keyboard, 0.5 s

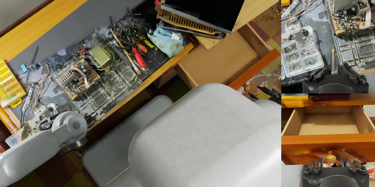R 454 1325 247, -45 67 59, 80 0 61, 46. L -217 1235 119, -9 98 19, 89 0 46, 16. Camera 1266, 0 98 18, 100 0 0

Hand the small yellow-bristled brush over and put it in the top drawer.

L> d1 f13 w1 x16
